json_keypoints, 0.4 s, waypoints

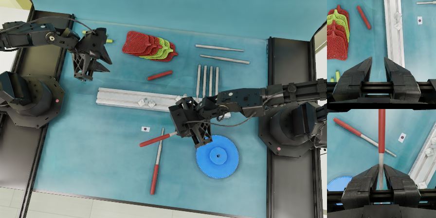R -75 -71 121, -25 48 -84, 88 48 1, 8. L 100 181 175, 2 -57 -82, -100 7 -7, 20. Camera -239 -27 897, 29 2 -96, 11 -99 1
{"right": {"points": [-44.1, -128.4, 221.6, -86.9, -77.6, 120.7, -62.3, -64.0, 121.0]}, "left": {"points": [97.4, 249.1, 273.4, 80.1, 182.4, 173.1, 119.8, 179.8, 175.9]}}

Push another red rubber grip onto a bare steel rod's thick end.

{"right": {"points": [-59.6, -93.4, 197.3, -118.7, -62.7, 97.0, -107.4, -46.2, 97.3]}, "left": {"points": [179.9, 369.9, 237.0, 166.0, 304.2, 135.6, 204.7, 301.2, 139.8]}}
